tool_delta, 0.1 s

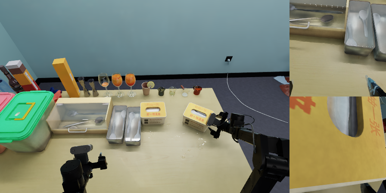R 414 807 562, -31 61 73, 47 -57 67, 77. L -262 671 289, -9 53 84, 99 -1 11, 87. Camera 859, -2 71 71, 100 2 0

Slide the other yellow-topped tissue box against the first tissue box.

R515500506504508496501 L500500500500500500501
